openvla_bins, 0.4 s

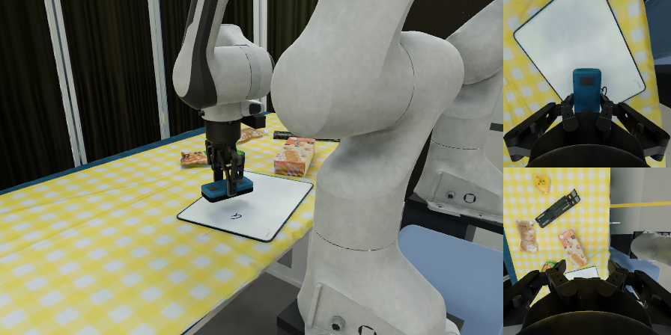R 221 -301 994, 0 91 40, 75 27 -60, 85. L -60 37 832, 0 92 39, 54 33 -78, 52. Camera 412, 0 -93 -38

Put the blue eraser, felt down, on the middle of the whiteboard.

128 128 128 128 128 128 255 160 117 156 128 128 128 36
